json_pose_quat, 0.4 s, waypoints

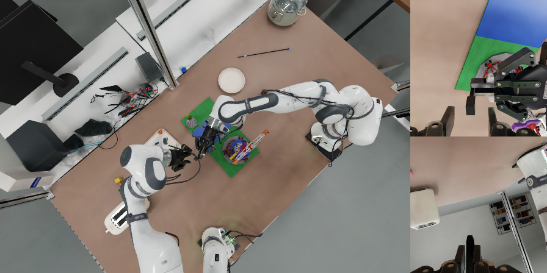R 443 218 260, -37 90 -25, -92 -30 26, 11. L 465 257 338, -36 -38 -85, 36 -90 25, 37. Camera 409 205 1181, 10 -9 -99, -68 -74 0
{"right": {"position": [0.443, 0.218, 0.260], "rotation": [0.268, -0.591, 0.526, 0.550], "gripper": 0.011}, "left": {"position": [0.465, 0.257, 0.338], "rotation": [0.166, 0.950, 0.149, -0.218], "gripper": 0.037}}

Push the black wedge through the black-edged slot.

{"right": {"position": [0.443, 0.218, 0.261], "rotation": [0.269, -0.591, 0.526, 0.549], "gripper": 0.000}, "left": {"position": [0.449, 0.247, 0.309], "rotation": [0.167, 0.950, 0.149, -0.217]}}
